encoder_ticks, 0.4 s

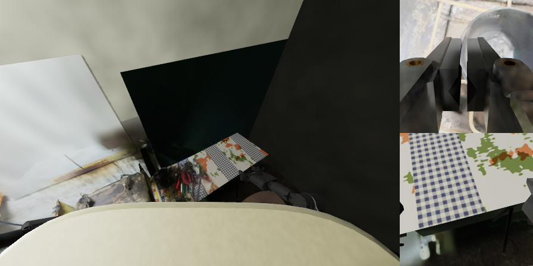R joints -109 72 90 -110 35 41 -19, 520 -280 142, 72 28 -63, 31 -95 -5, 78. L joints -79 -85 31 -100 -39 97 104, 260 611 78, 38 -24 -89, -75 -64 -15, 4. Torso joints 394. Base. Camera 115 -1 899, 68 0 -73, 0 -100 0
802,2869,3074,798,2442,2516,1829,78,1147,1079,2399,910,1604,3153,3236,4,394,0,0,2048

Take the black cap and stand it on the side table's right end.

793,2840,2954,785,2494,2460,1755,78,1058,1011,2586,837,1758,3251,3103,0,394,0,0,2048
